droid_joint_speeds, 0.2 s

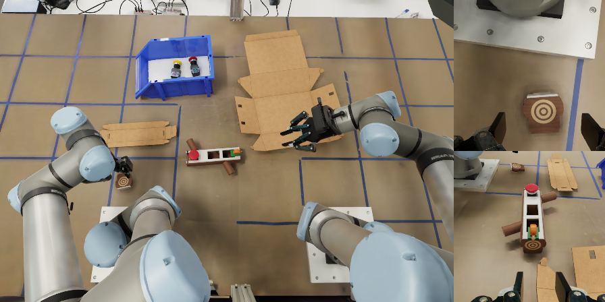R joints 70 -104 136 -96 -46 -126, 328 -151 173, -7 76 -64, 100 9 0, 36. L joints -51 -64 -145 -73 98 210, 213 423 96, -26 -3 -97, -15 99 1, 78. Camera 28 52 959, 31 -1 -95, 0 -100 1

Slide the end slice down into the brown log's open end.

[0.00, 0.00, 0.00, 0.00, 0.00, 0.00, 0.60, -0.01, 0.02, -0.01, 0.01, 0.00, -0.03, 0.11]
